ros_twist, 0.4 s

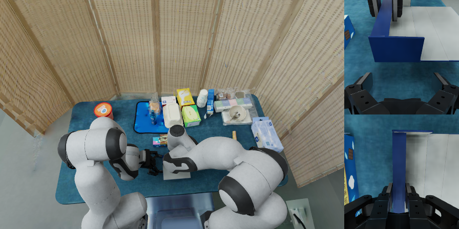R 348 14 98, 2 0 -100, -99 -11 -2, 17. L 318 86 25, 9 -84 -53, -99 -10 0, 85. Camera -84 47 1225, 54 -1 -84, 3 -100 3

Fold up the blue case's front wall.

right_twist: {linear: {x: 0.001, y: 0.000, z: 0.001}, angular: {x: 0.00, y: 0.00, z: 0.00}}
right_gripper: {position: 0.000}
left_twist: {linear: {x: 0.001, y: 0.003, z: 0.000}, angular: {x: 0.00, y: 0.00, z: 0.00}}
left_gripper: {position: 0.085}
